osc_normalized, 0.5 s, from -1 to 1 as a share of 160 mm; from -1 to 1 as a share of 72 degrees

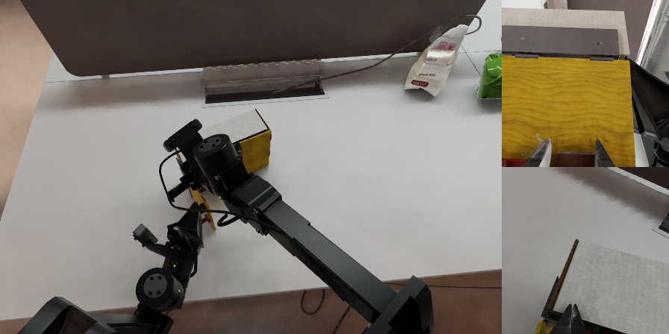R 528 107 170, 67 51 -53, 61 -80 0, 0. L 435 104 111, 97 -26 0, 1 2 100, 30. Camera 164 0 748, 51 -3 -86, -6 -100 0

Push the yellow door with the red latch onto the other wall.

[-0.110, -0.226, 0.232, -0.021, 0.024, -0.031, 0.75, 0.012, 0.038, -0.021, 0.008, 0.009, 0.018, 0.05]
